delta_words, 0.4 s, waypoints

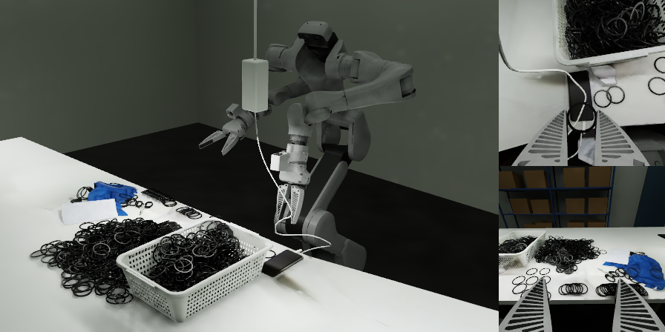R -150 662 2018, -62 38 -69, -74 2 67, 119. L 122 739 1539, -14 94 -31, -66 14 74, 50. Camera 879, 0 34 94, 100 0 0

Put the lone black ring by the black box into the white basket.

L left 67 up 23 away 5 tipnear 2 tipleft 1 close 10
